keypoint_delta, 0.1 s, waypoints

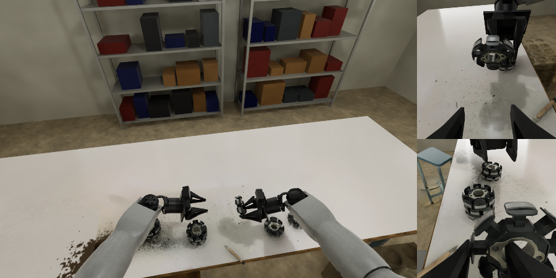R 117 763 439, -94 34 -4, -4 -1 100, 35. L -40 733 454, 95 28 15, 14 7 -99, 45. Base. Camera 912, -2 65 76, 100 3 0

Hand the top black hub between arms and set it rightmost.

R487488519528557523530556489 L470481491475557493473562502 B500500500
